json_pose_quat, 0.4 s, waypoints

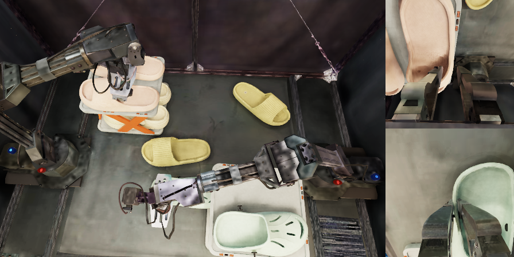R -138 75 45, 0 9 -100, 100 -1 0, 5. L 141 199 263, -6 34 -94, -100 -5 5, 21. Camera -218 -23 850, 40 2 -91, 4 -100 0
{"right": {"position": [-0.138, 0.075, 0.045], "rotation": [0.030, -0.709, -0.704, -0.032], "gripper": 0.005}, "left": {"position": [0.141, 0.199, 0.263], "rotation": [0.103, -0.708, 0.683, 0.144], "gripper": 0.021}}

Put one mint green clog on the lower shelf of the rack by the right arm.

{"right": {"position": [-0.138, 0.014, 0.045], "rotation": [0.049, -0.704, -0.707, -0.045], "gripper": 0.000}, "left": {"rotation": [0.104, -0.709, 0.683, 0.145]}}
